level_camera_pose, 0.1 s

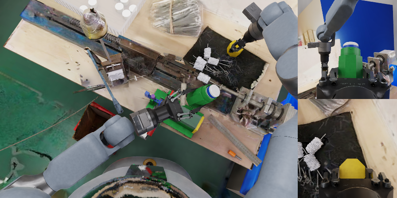R 381 1003 513, -11 99 13, 78 0 63, 58. L 173 814 231, 90 12 41, 39 15 -91, 58. Camera 1044, 0 96 27, 100 0 0
R595751378489599513578500563058 L543703308590512541539515409058

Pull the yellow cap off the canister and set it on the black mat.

R595752378489599513578500563047 L543704308590512541539515409047
